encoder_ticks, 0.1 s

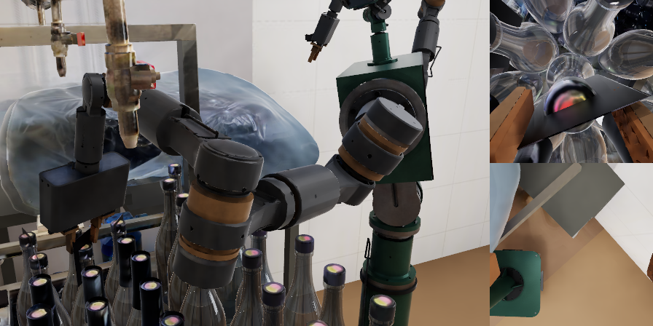R joints 107 43 100 99 -48 75 13, 327 -492 448, 37 3 -93, 2 -100 -2, 72. L joints -43 18 20 -109 -98 81 -19, 503 556 228, 26 -9 -96, -29 -96 1, 38. Base. Head 34 40. Camera -1 1135 606, 32 -89 -31, -94 -34 0
3266,2543,3188,3176,1502,2899,2197,72,1556,2257,2278,812,938,2972,1832,38,0,0,2048,2438,2504

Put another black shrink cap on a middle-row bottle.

3266,2543,3188,3176,1502,2899,2197,72,1566,2254,2283,807,947,2960,1831,32,0,0,2048,2437,2504
